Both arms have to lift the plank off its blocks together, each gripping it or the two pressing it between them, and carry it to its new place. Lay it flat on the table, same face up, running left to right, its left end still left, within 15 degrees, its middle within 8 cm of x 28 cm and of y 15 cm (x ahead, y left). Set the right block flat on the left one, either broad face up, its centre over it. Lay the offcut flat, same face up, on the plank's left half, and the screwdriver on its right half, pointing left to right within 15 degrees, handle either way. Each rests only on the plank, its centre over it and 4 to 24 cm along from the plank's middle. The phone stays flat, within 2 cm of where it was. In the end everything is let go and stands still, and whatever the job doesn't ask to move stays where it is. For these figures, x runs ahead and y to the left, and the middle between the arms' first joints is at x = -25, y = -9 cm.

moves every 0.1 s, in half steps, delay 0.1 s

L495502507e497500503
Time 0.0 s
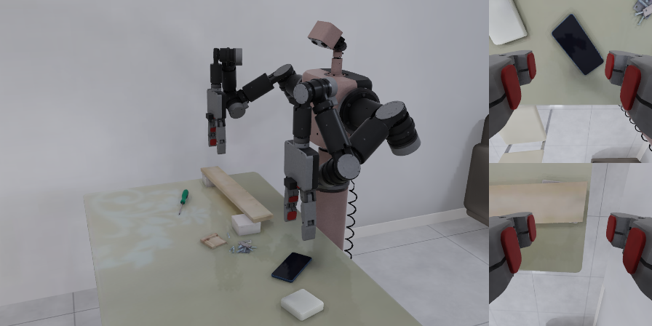C520 R469678775499600498465502594104e484626804 L542677581502600502468499595103e570624568

L482510525504496500500e490502509
L462518550510490497500e482504521
L444528571512486496500e473506533
L429538583510484495500e467506543
L419548587508482496500e464508553
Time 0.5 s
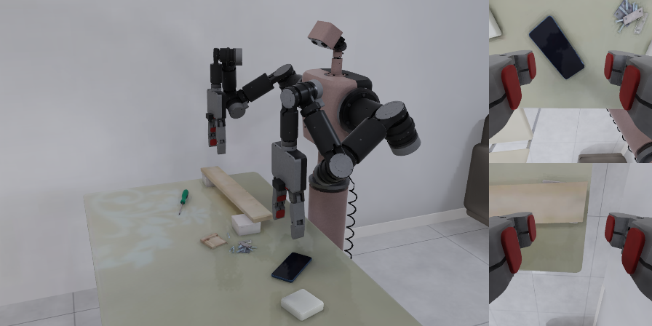C520 R469678775499600498465502594105e484626804 L530683596503599510459492591106e565625575

L409556586503480499500e463508561
L400562580497480503500e463506567
L393568570491482507500e465504572
L390568555486486510500e467500577
L391560541480490514500e471496579
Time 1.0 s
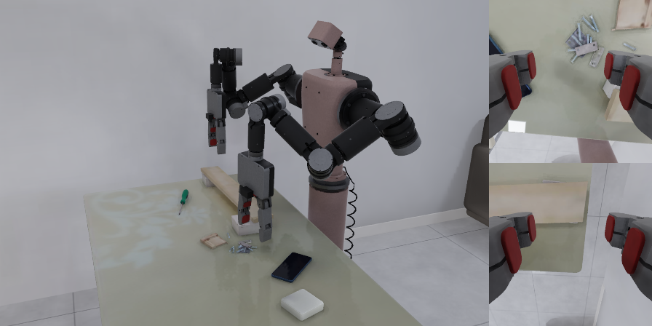C520 R469678775499600498465502594105e484626804 L503700616497600506443493582106e556627593

L391548530476494519500e478496577
L392536522475500523500e483494575
L398520516475504523500e488492566
L410506514477506521500e491492559
L423496512482506521500e496494545
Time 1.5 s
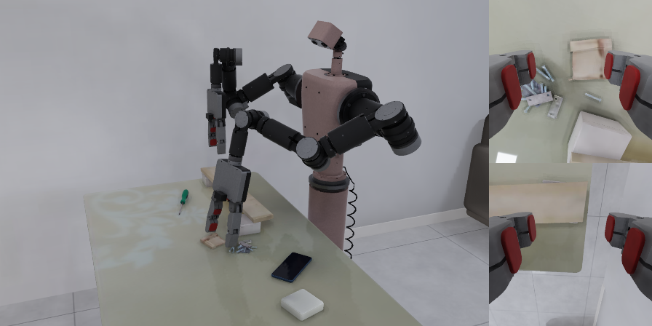C520 R469678775499600498465502594105e484626804 L475708622477596485444500583106e551625611

L443490511486506516500e499496532
L467494503490504509500e499496519
L487496500e500500504
L497498497
hold
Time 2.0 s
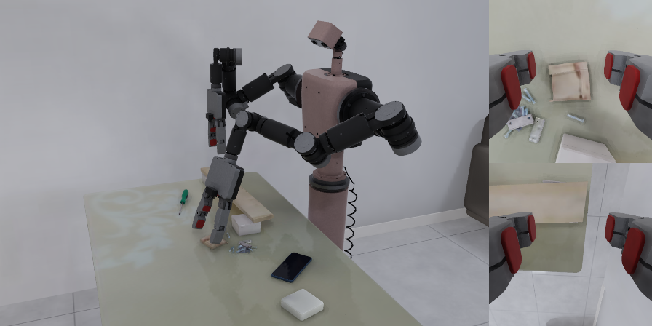C520 R469678775499600498465502594105e484626804 L467707624469593479446501584106e550624617

L497500497
L497500497
L500500496
hold
hold
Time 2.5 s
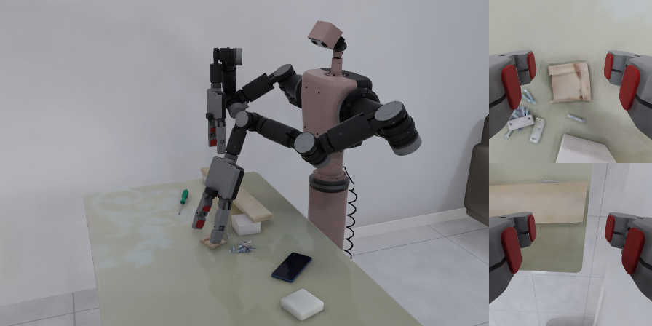C520 R469678775499600498465502594105e484626805 L467707624469593479446501584106e551624617

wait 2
R498506499498516495500 L499508497500502500491
R497512497495530490500 L500518496500502500491
R495514496496534488500e500488534 L500522496
R495514496496534488500e500484540 L501522498
R494514504499536487500 L501518498
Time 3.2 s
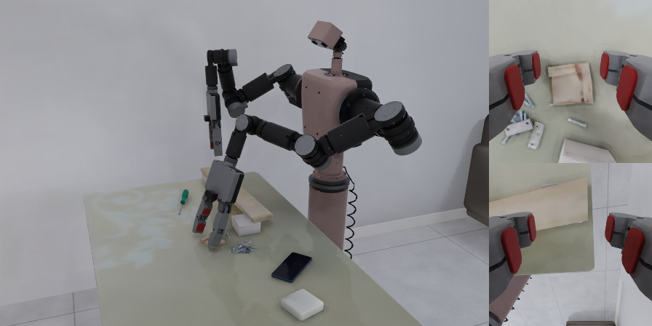C520 R468681774506600494489507599106e484625808 L467710623469593479447501585094e551626616

R496514500497536486500 L500516500
R495514496496536488500 L500512500e505516508
R495514496496536488500 L502508501e505516508
R494514498494534487500e505500521 L503506503
R496514499494534487500e505502521 L500504500
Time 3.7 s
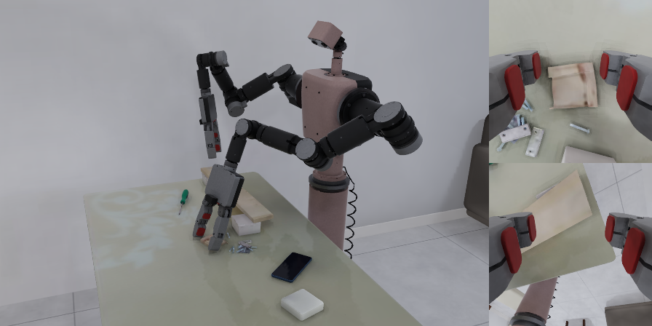C520 R466685773515598486523511597105e485625812 L467713623469593479446501584095e552628617

R496512500496534488500 L500502500503502499481
R495512496496534488500 L500502500503502499481
R497512497498532489500 L499502497500500500496
R496512499497530490500 L501502498
R496512499495530490500 L500504500
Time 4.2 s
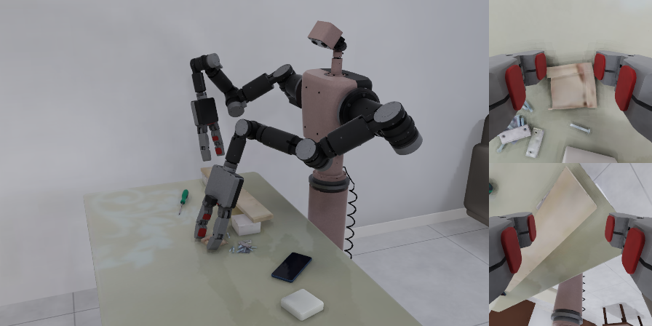C520 R465688772520595477552510585105e486627815 L467714622469593480447501585064e552629617

R497512497495530490500 L498504499
R497512497497526490500 L498504499
R496512499497524490500 L498504499500500500494
R496510499497524490500 L498504499500500500490
R498508499496524492500 L500504500
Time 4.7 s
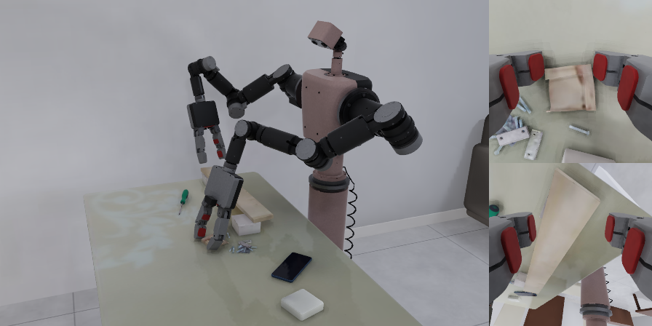C520 R464691771522592469572507569105e488630818 L466714622469593480447501585052e552629617

R498508499496522492500 L500504500500500500508
R496508499498520493500
R497508497498518493500 L498502499
R499506497498516495500 L498502499
R498506499498516495500 L498502499
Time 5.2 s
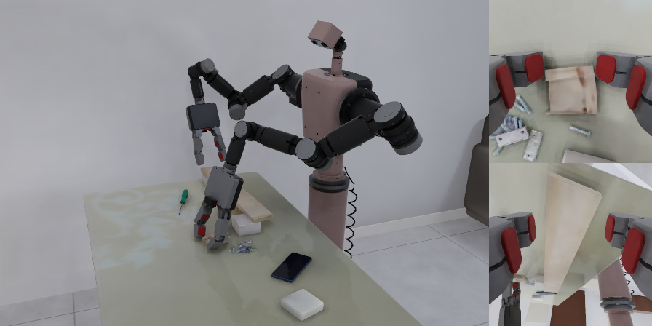C520 R464693771521590463584503554105e490633819 L466715622469593480447501585052e552629617

R498506499498514495500 L499502497
R498506499498512495500 L500496500500500500496
R498504499500512496500 L500490500e502502505
R500504500499510497500 L500486500
L499486502500500500507
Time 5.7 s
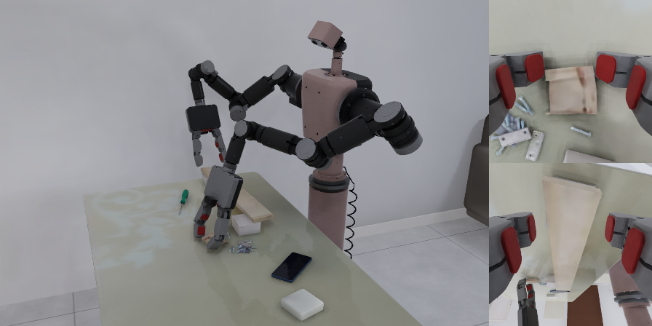C520 R463694770520589459590500544105e491635821 L466713622469593479446501584052e552628618

R500502500501504498500 L498486499
L497488501
R498500499498504499500 L500490500
R498500499 L500490500
L498490499
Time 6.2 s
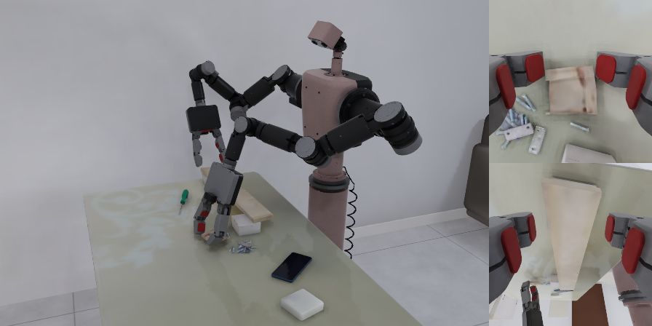C520 R463694770520588458591499542105e492636821 L466710622469593479446502584052e551627618

R500502500501502498500 L500490500
L500492500
L498494499
L498494499
L500494500
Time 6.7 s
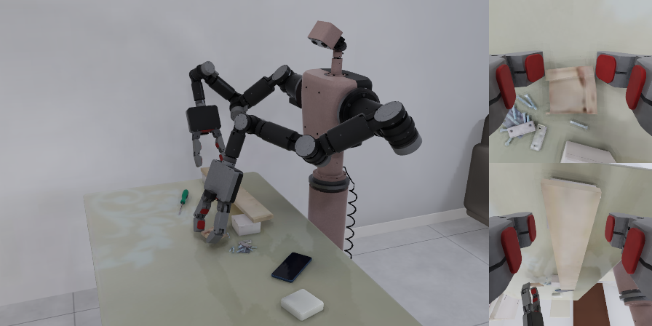C520 R463694770520588458591499541105e492636821 L466708622469593479447501584052e551626618

L500496500
R501500498500502500500 L500496500
L500496500
R500502500 L500496500
L499496502
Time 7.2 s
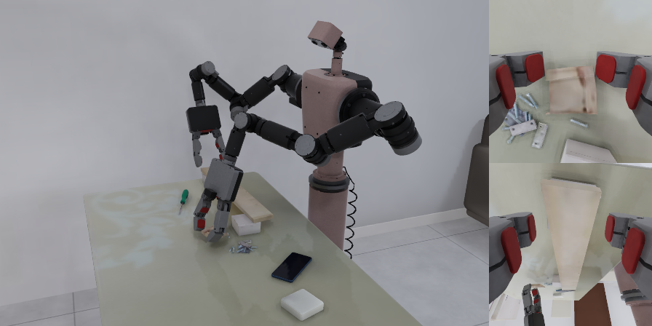C520 R463694770520588458592499540105e492636821 L466707622469593479446502584052e551625618

L497494501
L498494499
R500500500501502498500 L500496500
L500496500
L500496500
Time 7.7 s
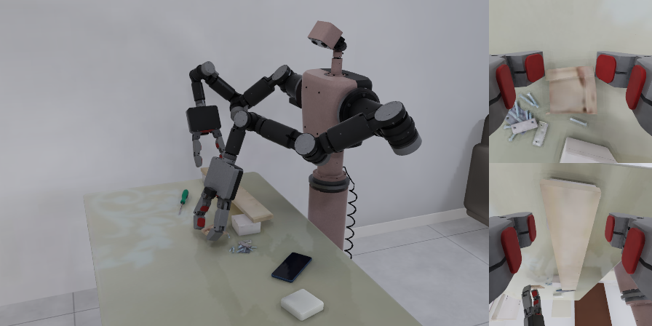C520 R463695770520588458592498540105e492636821 L466706622469593479447502584052e551625618

L498496499
hold
hold
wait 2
L501502496e500504494
L502506482501502498500e500506487
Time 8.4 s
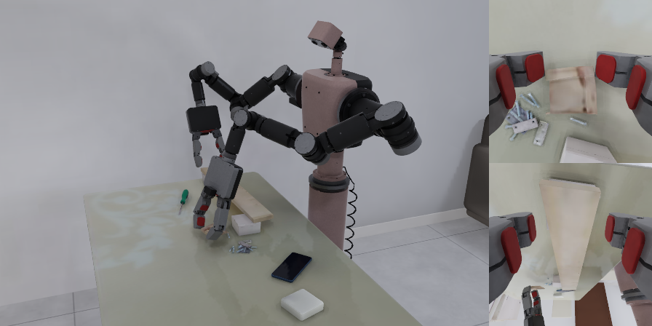C520 R463695770520588458592498540105e492636821 L466705622469593479447501585052e551625617

L503510463501504496500e501508479
L507514447503504492500e504510472
L508516431505506493500e504510465
L510516416505506493500e508518454
L515518401505506493500e510514450
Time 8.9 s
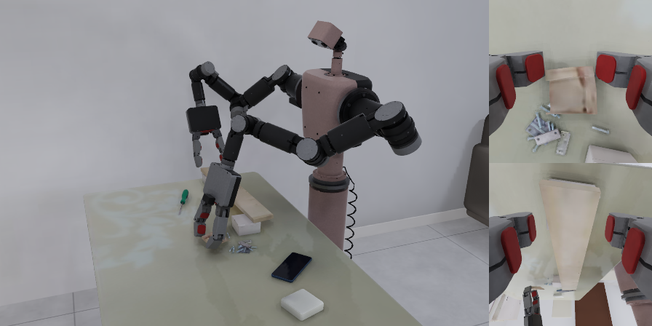C520 R463695770520588458592498540106e492636821 L468709607474595484452502588052e552627609

L519514392504508495500e514518445
L523514380505508498500e517518442
L527510374505506498500e521514444
L532506367504506500500e521510444
L538502363503506503500e525512443
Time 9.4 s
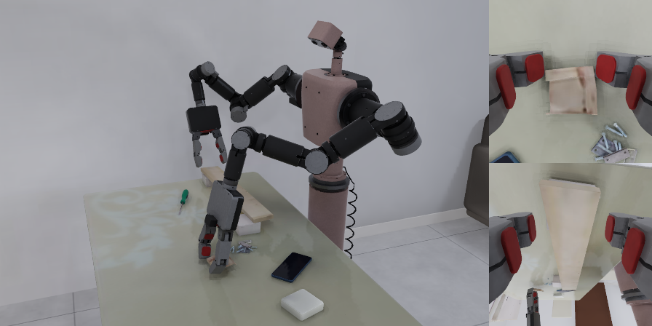C520 R463695770520588458592498540106e492636821 L474712575475596490461500592052e557631595

L542500362500506504500e529512445
L548498364500504504500e528506446
L552494370500504506500e529502451
L554490377498504506500e529504457
L552488387495502507500e527500461
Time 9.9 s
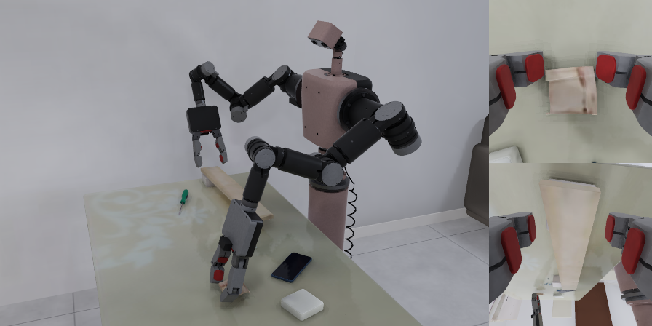C520 R463695770520588458592498540106e492636821 L487711540470595491467499594052e564634582

L552488400495502507500e527504467
L548490415496502505500e523500472
L540490432496500505500e519500477
L529492451e514500484
L519496473e508498490
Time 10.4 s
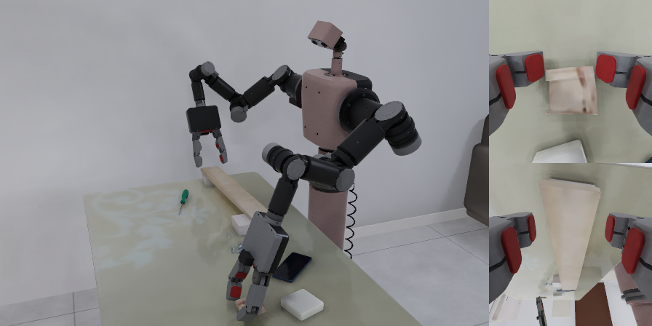C520 R463695770520588458592498540106e492636821 L498709520466593488468501595052e569634576

L508498490e503500499
hold
hold
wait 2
L500506500
L500512500499500502500
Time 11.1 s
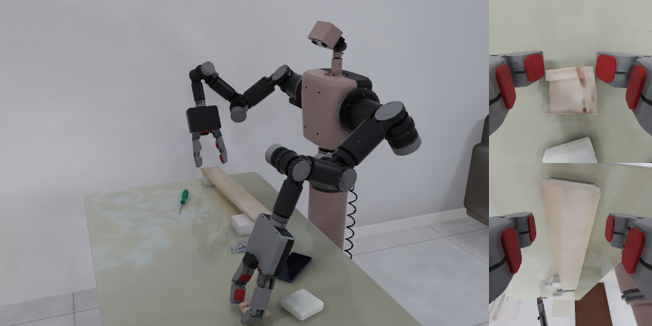C520 R463695770520588458592498540106e492636821 L499708518465593487468501595052e570634575

L500516500
L500516500
L500514500
L500514500
L500510500
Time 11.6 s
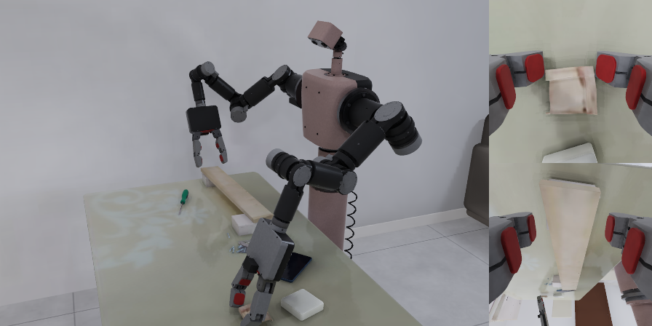C520 R463695770520588458592498540106e492636821 L499712518465593487468501595052e571636575

L500506500
L502502501500502500540
L502500501500502500540
L500500500500500500540
L500498500500500500526
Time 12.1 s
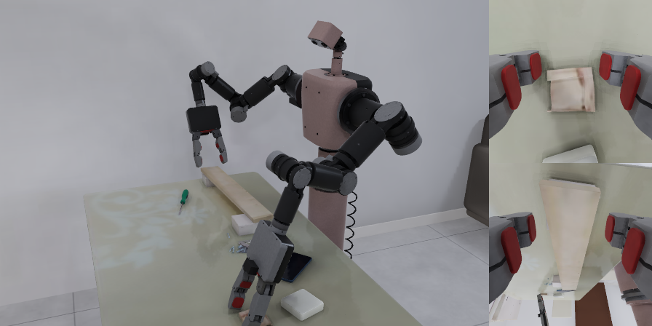C520 R463695770520588458592498540106e492636821 L499713518465593487469501595093e571636575

L500486500500500500514
L500476500
L498472499
L498472499
L500470500
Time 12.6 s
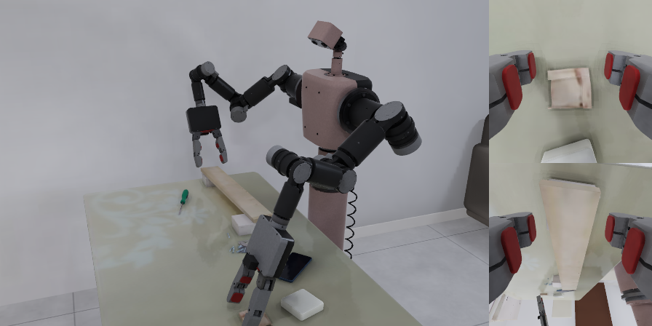C520 R463695770520588458592498540106e492636821 L499708519465593488469501595106e570634575

L500470500
L499482497
L499494497
hold
hold
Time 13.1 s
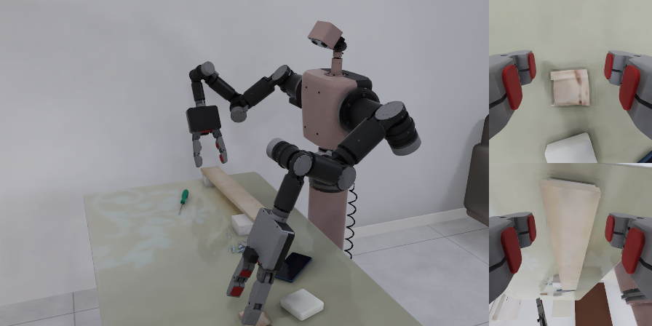C520 R463695770520588458592498540106e492636821 L499704519465593488469501595106e569632575

hold
L494500511500502500500e499504504
L479498539501510498500e494504511
L460494579501520498500e487504519
L446492619501530496500e480506527
L440494657502540494500e475504533
L443492690501548492500e471504543
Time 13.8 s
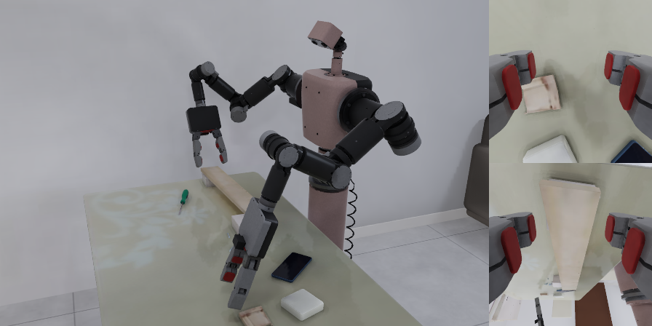C520 R463695770520588458592498540106e492636821 L488702543465594496490500599106e565633580

L454492718501556492500e469504550
L475490736499562491500e469504557
L501490746498564489500e469502561
L530490743498566489500e470498566
L554488729496568488500e475498568
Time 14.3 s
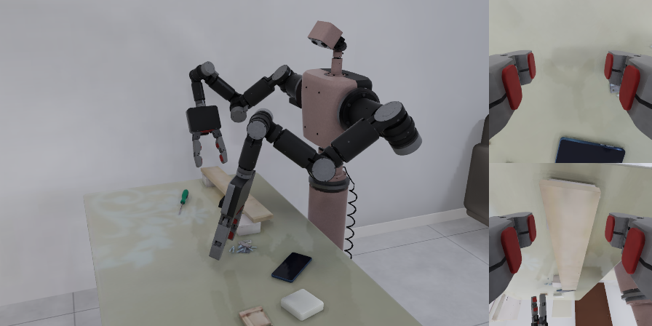C520 R463695770520588458592498540106e492636821 L485699605477597512545499589106e558633595

L575488709493568489500e478494566
L586488677490564492500e483496564
L590490644489558494500e489496560
L585490612489550494500e491494554
L572490582491542497500e494492545
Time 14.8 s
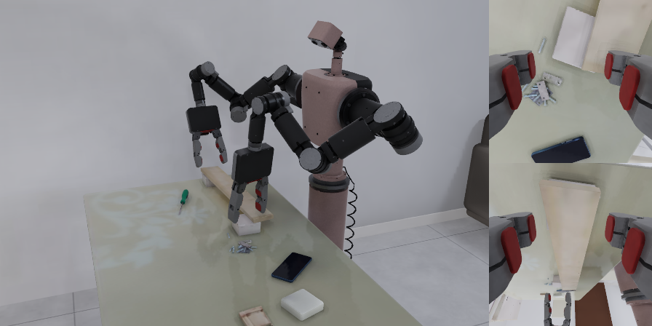C520 R463695770520588458592498540106e492636821 L507696649493599512585500552106e553632610

L554492556492530497500e496494533
L531496531496518499500e498496518
L513498511498506499500e500500506
hold
hold
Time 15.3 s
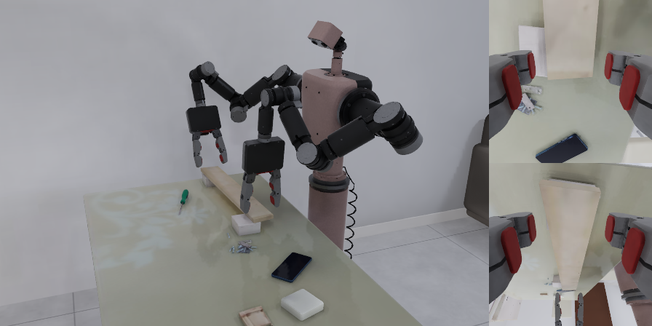C520 R463695770520588458592498540106e492637821 L515695656496599509592500539106e553631615

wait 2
R497508501499500502496 L498510499500502500494
R497516501 L497518501502502501494
R499518502 L500520500500500500506
R499516502 L500520500
R500510500 L501512498e500500483
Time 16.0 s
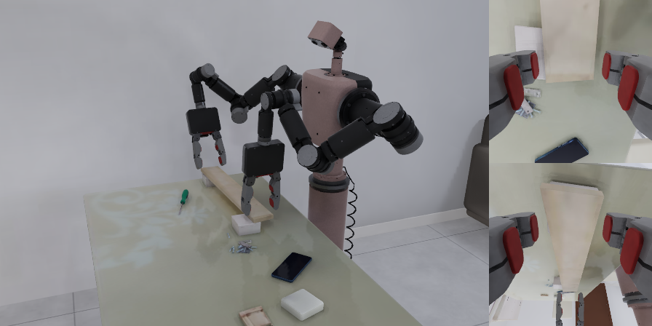C520 R463698770519588457592499539099e493638821 L515699657496599510592500538101e553633615

R502510501 L501512498e501500481
R500512500 L499514497
R500512500 L500514500
R500510500 L501512498
R500512500 L501512498
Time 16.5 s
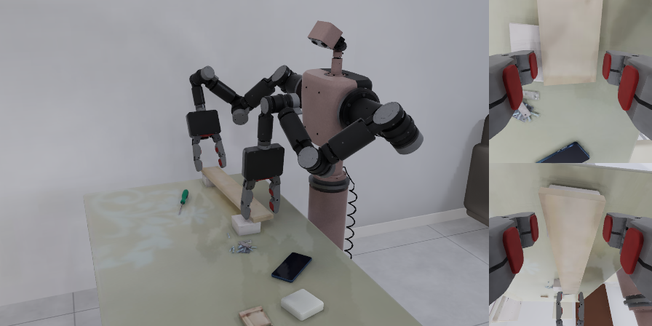C520 R463700770519588457592499539099e494639822 L515702657496599510592500538099e554634613

R500510500 L500508500
R502506501 L500506500
R502502501498500499488 L500504500502500501487
R500502500498500499489 L500502500500500500488
R499502502500500500496 L500502500500500500493
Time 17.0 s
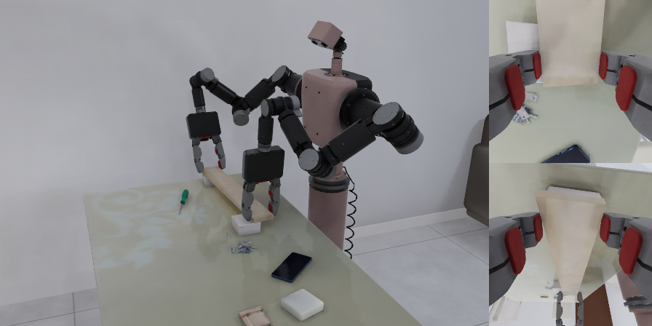C520 R463702770519588457592499539085e494640822 L515704657496599510592500539084e554635612

R499502502500500500495
L500502500500500500496
R500502500500500500496
R500502500500500500490
R500502500 L500502500500500500507
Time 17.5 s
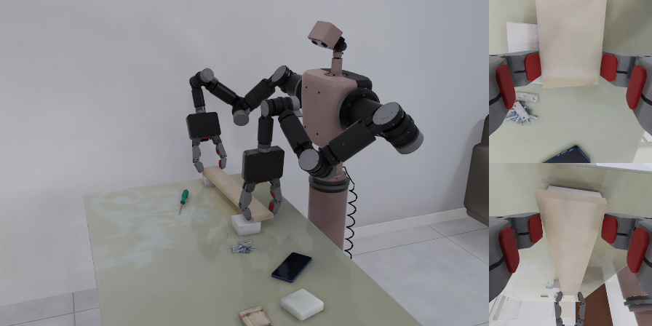C520 R463702770520588456592499539071e495640822 L514704657495599510592500539072e554635612

R500502500
hold
R500496500500500500496 L500496500500500500496
R500490500 L500490500
R498482499 L500482500
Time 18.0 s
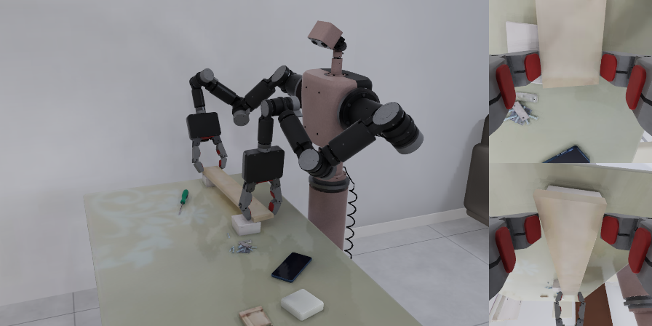C520 R463702770520588456592499539072e494640822 L515703657496599510592500539072e554635612

R500474500500500500508 L498474499500500500508
R500484500 L498484499
L500496500
hold
hold
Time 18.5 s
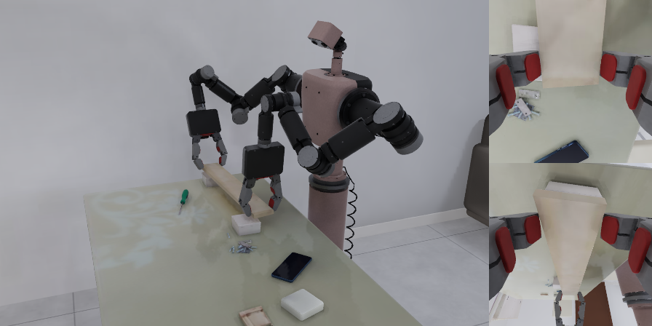C520 R463699770520588456592499539072e494639821 L515700657496599510592500539072e553633612

hold
R500500489 L496500488
R498500478 L494500476499502502500
R497500473499502502500 L495500473
R499500474 L497500473
R499500474 L495500473
